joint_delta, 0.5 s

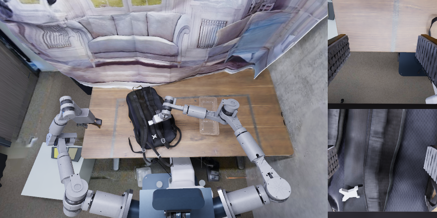R joints -6 96 27 -59 63 79 55, 470 74 148, 25 15 -96, 36 -93 -6, 81. L joints 26 57 -80 -104 -86 138 -68, 391 451 289, 0 0 -100, 0 -100 0, 67. Camera 6 36 1322, 42 0 -91, -3 -100 -1

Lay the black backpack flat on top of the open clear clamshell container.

R590526353573563407589500 L500500500500500500500503
